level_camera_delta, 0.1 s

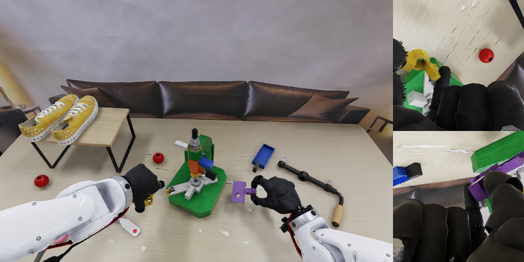R 172 605 356, -79 54 29, -23 18 -96, 14, tips -37 -137 192, -18 -152 190, -42 -128 96, -29 -131 86, -8 -124 83. L -161 586 332, -2 100 -1, 36 1 93, 47, tips -27 120 204, -17 176 191, -28 134 93, -16 135 89, 2 128 78. Camera 686, -1 69 73, 100 1 0

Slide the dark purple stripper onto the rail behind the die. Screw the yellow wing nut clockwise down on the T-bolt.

R479502502498510516486t500500500r500500500 L514493509501482499453t500500500i500500500m500500500r500500500
